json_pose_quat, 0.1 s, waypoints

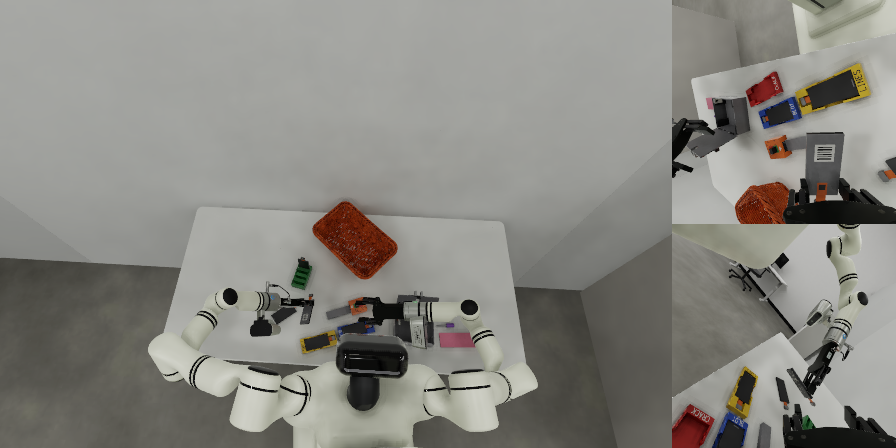R 272 -16 186, 9 95 -30, 66 17 73, 54. L 317 168 118, 20 -65 -74, 10 76 -64, 39. Camera -90 48 1405, 48 1 -87, 0 -100 -1
{"right": {"position": [0.272, -0.016, 0.186], "rotation": [0.176, -0.312, -0.743, -0.566], "gripper": 0.054}, "left": {"position": [0.317, 0.168, 0.118], "rotation": [0.111, 0.015, 0.932, -0.344], "gripper": 0.039}}

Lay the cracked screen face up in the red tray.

{"right": {"position": [0.245, 0.001, 0.208], "rotation": [0.139, -0.254, -0.661, -0.693]}, "left": {"position": [0.299, 0.128, 0.153], "rotation": [0.015, -0.079, 0.875, -0.478], "gripper": 0.029}}
